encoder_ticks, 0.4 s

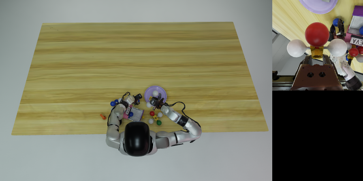R joints -33 -85 32 -44 62 39 4, 277 -102 252, 62 50 -61, -78 48 -41, 22. L joints -62 8 -88 61 -57 29 -24, 336 4 27, 23 -36 -90, 85 52 1, 43. Camera -25 -7 1230, 36 2 -93, 1 -100 -2
1675,1077,2406,1542,2751,2496,2091,22,1338,2144,1043,2747,1405,2373,1773,43

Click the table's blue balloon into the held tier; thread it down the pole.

1675,1077,2406,1542,2751,2496,2091,0,1343,2138,1036,2767,1411,2361,1759,0
